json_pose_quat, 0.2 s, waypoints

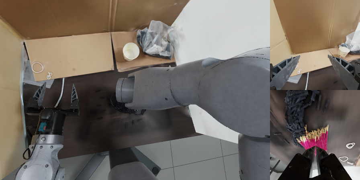R 289 -112 34, -7 -35 -93, 98 -19 0, 1. L 351 202 196, 95 -13 -29, -14 -99 -1, 83. Camera 271 68 713, 9 -22 -97, -10 -97 21
{"right": {"position": [0.289, -0.112, 0.034], "rotation": [0.114, 0.759, 0.625, -0.141], "gripper": 0.001}, "left": {"position": [0.351, 0.202, 0.196], "rotation": [0.038, 0.800, -0.057, 0.596], "gripper": 0.083}}

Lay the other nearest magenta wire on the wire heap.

{"right": {"position": [0.291, -0.112, 0.030], "rotation": [0.116, 0.759, 0.625, -0.140], "gripper": 0.000}}
